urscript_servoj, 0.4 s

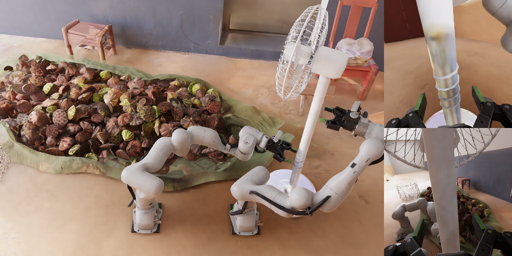R joints 41 -78 -52 -81 20 74 -48, 137 -630 757, 51 86 -2, 86 -51 0, 88. L joints -26 79 -85 -79 1 164 80, 163 -571 375, -51 -85 -12, -86 51 0, 88. Camera -1169 -3 1999, 69 2 -72, 2 -100 0
servoj([0.7150, -1.3578, -0.9058, -1.4214, 0.3577, 1.2914, -0.8405]) # right
rq_move(0) # right
servoj([-0.4508, 1.3746, -1.4776, -1.3874, 0.0103, 2.8538, 1.3956]) # left
rq_move(0) # left

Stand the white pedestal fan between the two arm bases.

servoj([0.6711, -1.3740, -0.8892, -1.5290, 0.3684, 1.3579, -0.8608]) # right
servoj([-0.5333, 1.3879, -1.4643, -1.2832, 0.0113, 2.8311, 1.3997]) # left
